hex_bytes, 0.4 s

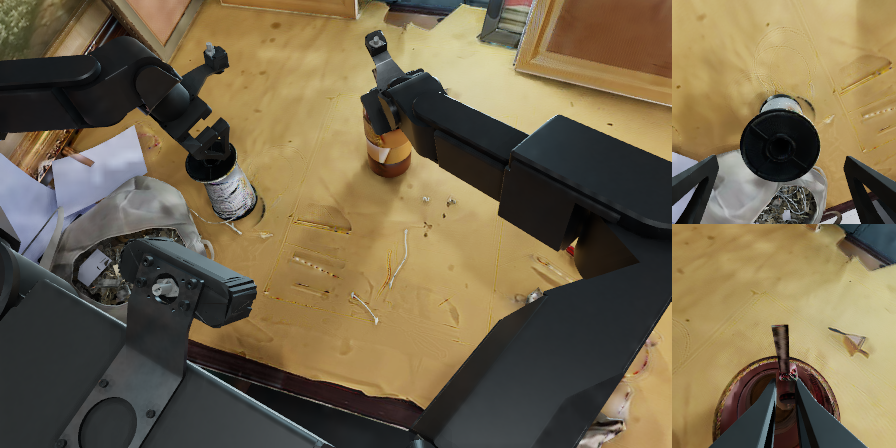R 18 613 552, -19 73 66, 92 -10 38, 14. L -272 568 471, 15 98 14, 70 -1 -71, 99. Base. Camera 759, -10 88 47, 99 11 0

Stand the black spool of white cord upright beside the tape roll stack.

7E37F98238037F7803FFF7C47CF82681B7FD802000800800800
